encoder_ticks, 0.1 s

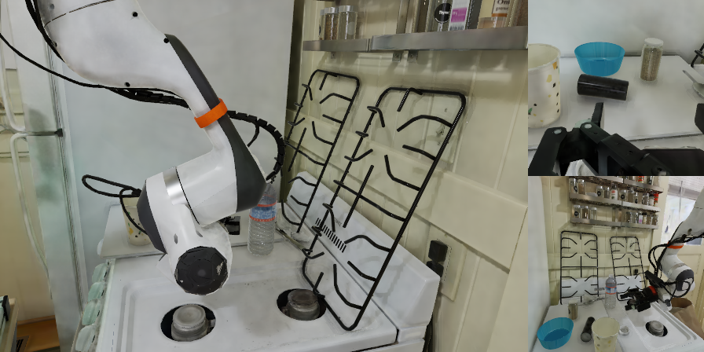R joints 5 16 -14 -144 96 104 20, 483 163 106, 31 92 -25, 95 -31 3, 87. Camera 255 -537 460, 44 84 -32, 89 -45 5
2110,2227,1893,411,3141,3233,2270,87

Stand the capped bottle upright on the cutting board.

2098,2262,1879,477,3109,3234,2322,87
